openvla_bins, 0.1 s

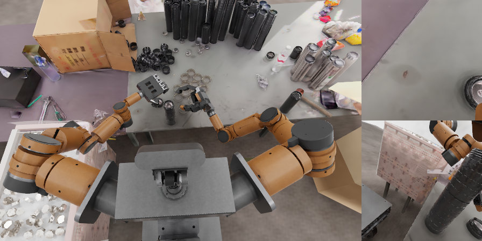R 6 -106 1196, -93 35 14, 16 71 -68, 87, tips -93 -66 156, -129 -156 153, -106 -176 150, -37 -90 43, -19 -109 35. L -157 -159 1389, -13 37 92, 21 -90 39, 79, tips -94 69 153, -123 149 152, -99 169 151, -37 91 43, -18 109 35. Camera 1251, -2 -45 -89

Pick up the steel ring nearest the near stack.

128 128 128 128 128 128 146 128 128 128 128 128 128 128 128 128 128 128 128 128 128 128 131 127 126 123 133 126 131 128 128 128 128 128 128 128 128 128 128 128 128 128 128 128
